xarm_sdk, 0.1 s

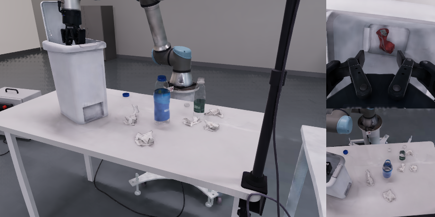R 693 84 295, 11 8 -99, 25 -97 -5, 62. Camera 1030 1127 484, -56 -72 -40, -79 61 0
arm.set_servo_cartesian([692.9, 84.4, 295.1, -177.2, -6.9, 14.1])
arm.set_gripper_position(600)

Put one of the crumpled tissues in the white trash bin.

arm.set_servo_cartesian([681.5, 113.3, 364.5, -177.9, -7.0, 18.1])
arm.set_gripper_position(850)
